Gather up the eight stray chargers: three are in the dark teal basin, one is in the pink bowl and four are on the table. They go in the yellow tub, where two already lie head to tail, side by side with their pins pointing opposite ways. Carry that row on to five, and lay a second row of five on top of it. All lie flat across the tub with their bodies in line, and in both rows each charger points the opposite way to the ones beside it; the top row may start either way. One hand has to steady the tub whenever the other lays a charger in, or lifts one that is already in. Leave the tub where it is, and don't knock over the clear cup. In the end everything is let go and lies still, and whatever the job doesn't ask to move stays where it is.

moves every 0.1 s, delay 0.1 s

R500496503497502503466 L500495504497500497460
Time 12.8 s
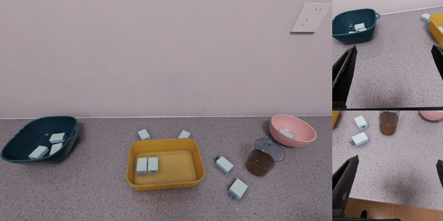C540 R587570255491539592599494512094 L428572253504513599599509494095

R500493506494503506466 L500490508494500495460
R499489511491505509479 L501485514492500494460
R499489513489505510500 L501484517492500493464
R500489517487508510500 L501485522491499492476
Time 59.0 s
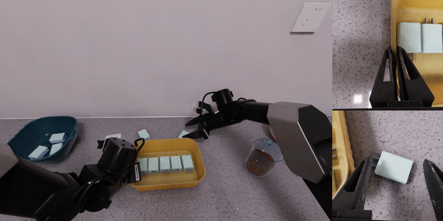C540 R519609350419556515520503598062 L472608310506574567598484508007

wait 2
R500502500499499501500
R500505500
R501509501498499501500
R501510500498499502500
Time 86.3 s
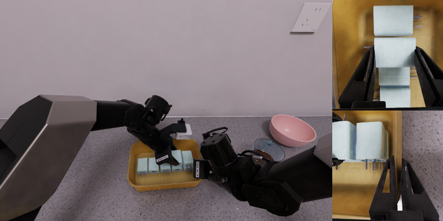C540 R528608314484573567598516507007 L510609319555583505509501400047

L500506500
L500505500
L500503500499499500516
L500502500499499500516
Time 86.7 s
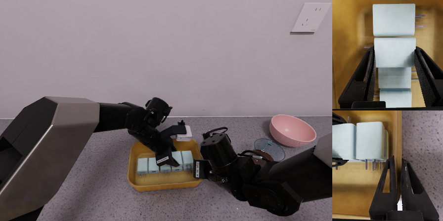C540 R528608314484573567598516507007 L510611319555583505509501400047

L500501500500499500514
hold
hold
hold
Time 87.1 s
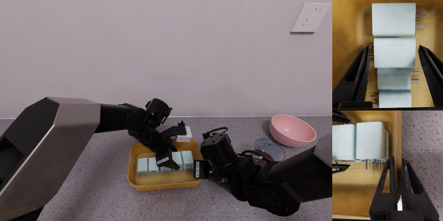C540 R528608314484573567598516507007 L510612319555583505509500400062

hold
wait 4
L500489500499499500500
L500478500499497499500
L494470508500494498500
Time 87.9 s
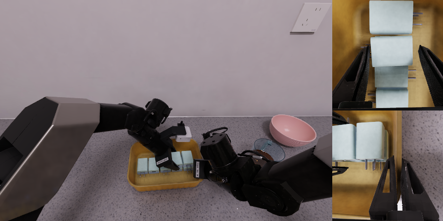C540 R528608314484573567598516507007 L509611318555584504511498401062

L488467515500493497500
L480477523500492497500
L474485528500491497500
L472493529499491498500
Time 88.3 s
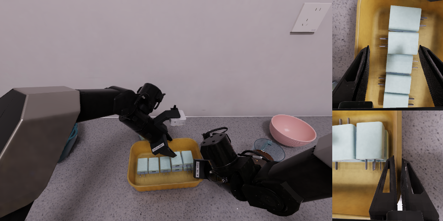C540 R528608314484573567598516507007 L505600324557582509520497402062

L472497529498492498500
L473500528498492497500
L472501529498491497500
L472503529499491497500
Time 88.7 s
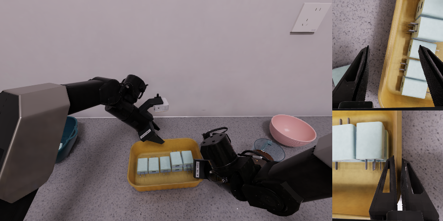C540 R528608314484573567598516507007 L494598335559580514531494405062

L472505530501492496500
L473509528501492496500
L475512525500492496500
L483510516500495497500
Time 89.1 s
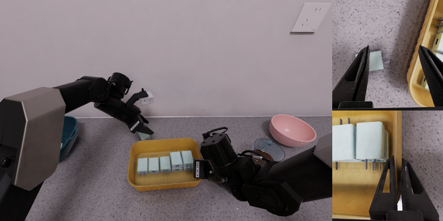C540 R528608314484573567598516507007 L484600345561577521541492409062

L488512511499496498500
L491513509498496499500
L491513509498496499500
L492512507498497499500
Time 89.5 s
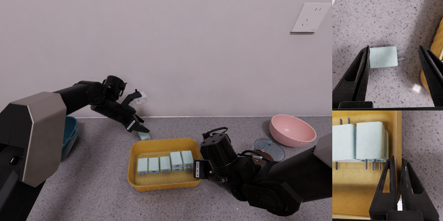C540 R528608314484573567598516507007 L480603350561575523545491411062

L495510505499498499500
L497508503499498499500
L498508502
L498509501498498499500
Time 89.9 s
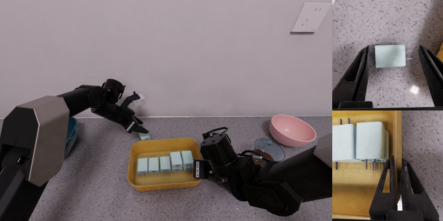C540 R528608314484573567598516507007 L479608352561575524548489413062

L498508501
L497508501
L497506500
L498502501
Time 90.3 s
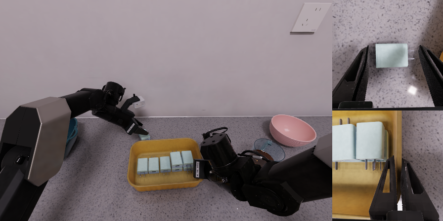C540 R528608314484573567598516507007 L478610352561575524550487414062

hold
hold
hold
L499504499499499500500
L499507499
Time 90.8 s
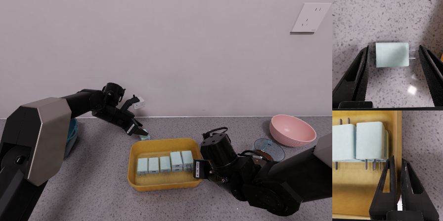C540 R528608314484573567598516507007 L478611352561575524550487414062

L499508499
L500508499
L500506500
L499506499
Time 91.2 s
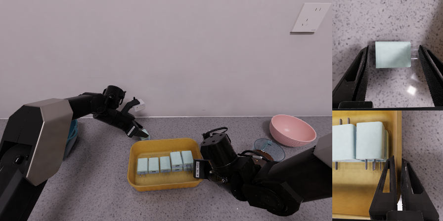C540 R528608314484573567598516507007 L478614352561575524550486415062

L499506500
L499507500
L499507501
L500508501
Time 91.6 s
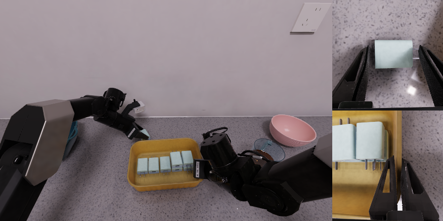C540 R528608314484573567598516507007 L478616352562575524550486415062

L499509500
L499509499
L499505500
L499501500
